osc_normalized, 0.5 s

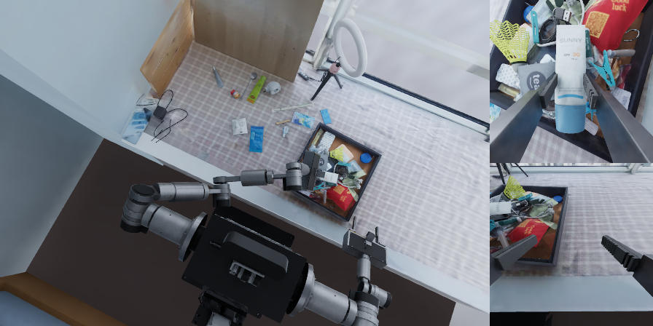R 316 -407 135, 78 -1 -62, -1 -100 0, 92. L 437 -155 98, 25 -45 -86, -96 -22 -17, 33. Camera 99 51 1408, 18 9 -98, 43 -90 0

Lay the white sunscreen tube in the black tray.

[0.000, 0.000, 0.000, 0.000, 0.000, 0.000, -1.00, -0.002, -0.013, -0.043, 0.003, 0.002, 0.001, 0.60]
